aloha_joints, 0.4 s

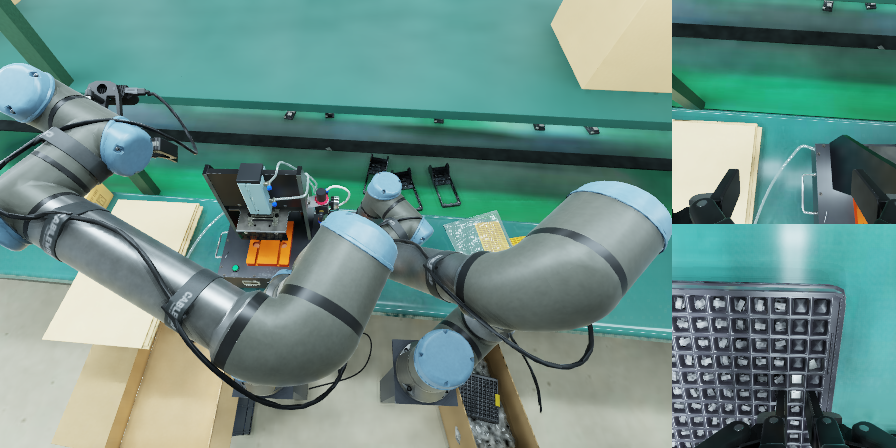R joints -49 -90 -138 -34 98 131, 362 -31 48, 0 17 -99, -100 -1 0, 17. L joints -25 -66 -102 -89 66 62, 374 442 416, 47 -1 -88, 0 -100 1, 88. Camera -126 1 953, 53 4 -85, 4 -100 -2
[-0.437, -1.157, -1.778, -1.560, 1.157, 1.074, 1.00, -0.859, -1.570, -2.410, -0.596, 1.713, 2.281, 0.20]

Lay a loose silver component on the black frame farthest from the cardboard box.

[-0.437, -1.157, -1.778, -1.560, 1.157, 1.074, 1.00, -0.860, -1.580, -2.415, -0.581, 1.714, 2.280, 0.19]
